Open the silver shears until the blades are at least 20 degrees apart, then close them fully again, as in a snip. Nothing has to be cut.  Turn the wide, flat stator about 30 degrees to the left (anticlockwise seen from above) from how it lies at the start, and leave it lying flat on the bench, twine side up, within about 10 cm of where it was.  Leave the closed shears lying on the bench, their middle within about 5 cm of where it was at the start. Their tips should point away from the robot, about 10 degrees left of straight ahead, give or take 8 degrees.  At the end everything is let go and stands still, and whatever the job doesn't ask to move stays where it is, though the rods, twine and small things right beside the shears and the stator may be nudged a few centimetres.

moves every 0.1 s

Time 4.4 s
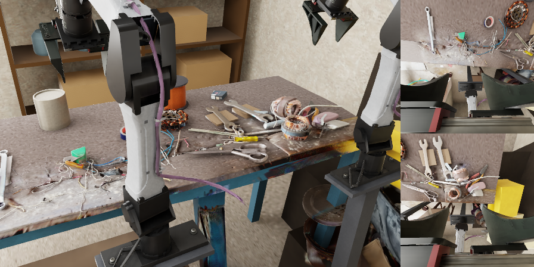C530 R588572520478588541588501547087 L432570440478587543588499547087

R489508493500496500460
R478516486500492500460
R480512487501493500460
R480509484503493501472
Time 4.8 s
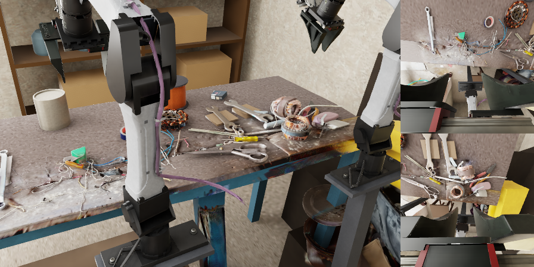C530 R582578517476590536584501554033 L432570440478587543588499547087

R477510483504493501480
R472515479503491501494
R471517479502491501500
R472518479502491501500
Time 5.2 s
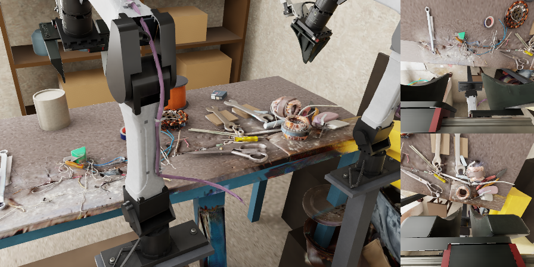C530 R572585511471590533576501565021 L432570440478587543588499547087

R472517479502491501500
R473518480502491501500
R473518481502491501500
R474519481502491501500
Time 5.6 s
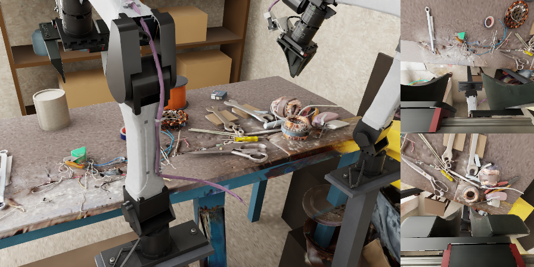C530 R562594504468590528567500574021 L432570440478587543588499547087

R473519481502491501500
R473520481502491501500
R473520481502491501500
R474523482502491501500
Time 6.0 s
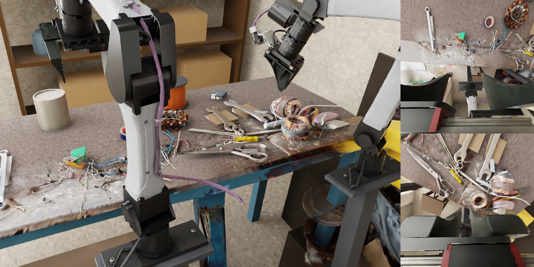C530 R553602498464590525556500583021 L432570440478587543588499547087

R474525482501491500500
R475527483500491499500
R474530483500490499500
R475531484500490499500
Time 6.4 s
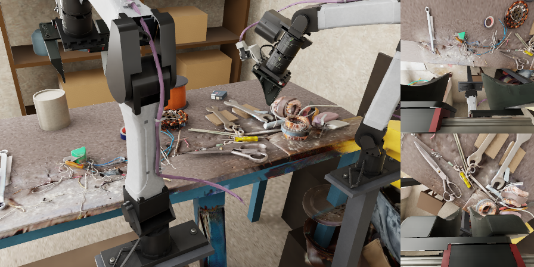C530 R544611492461590521546500589021 L432570440478587543588499547087

R476531483500490499500
R477532483500489499500
R478532484500489499500
R481530485500489498500
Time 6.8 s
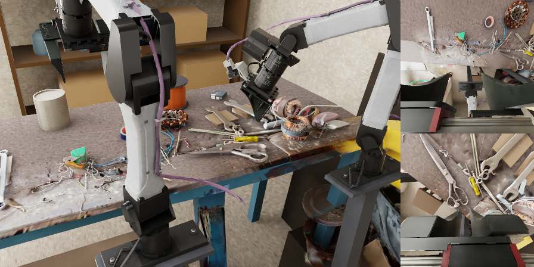C530 R536622487460590516536499593021 L432570440478587543588499547087

R486523488500491499500
R488519490500492499500
R490516492500493500500
R490516492500493500500
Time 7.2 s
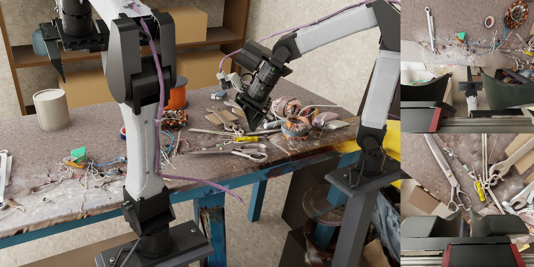C530 R532628485460590514530498595021 L432570440478587543588499547087

R493515492499493500500
R493512492499494500500
R493510492499494500500
R493510492499494501500
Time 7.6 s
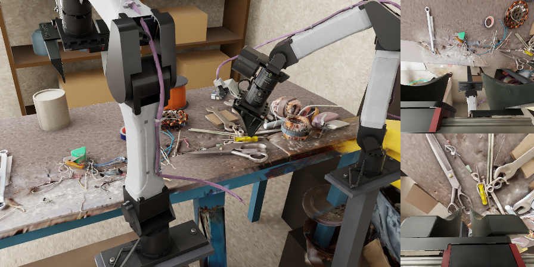C530 R531632484460591513526498597021 L432570440478587543588499547087

R493510492499494501500
R494510492499495501500
R495508492498495500500
R496505493498496500500
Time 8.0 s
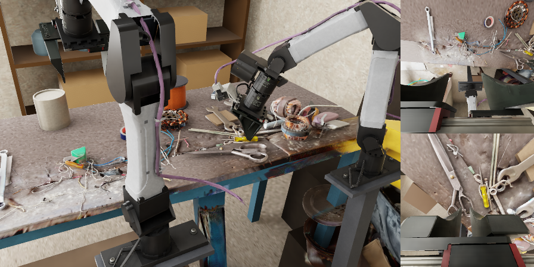C530 R530635483460591512524498597021 L432570440478587543588499547087

R496503494498497501500
R496501495499497501500
R496500495499497501500
R496500495499497501500
R496500496
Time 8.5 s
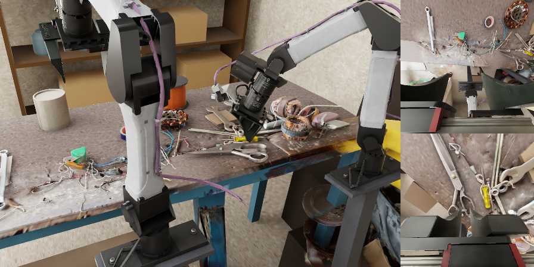C530 R530635482460591511522498598021 L432570440478587543588499547087

R497500497
R498500499
hold
hold
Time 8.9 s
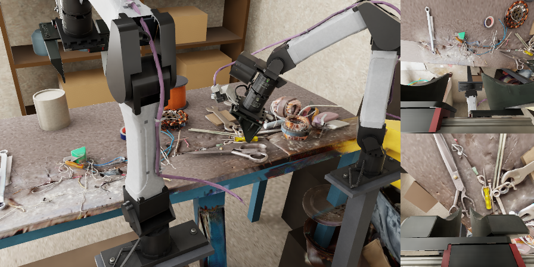C530 R529635482459591510521499598021 L432570440478587543588499547087

hold
R499503498
R498506496500501499500
R499509494
R500511495499502497500
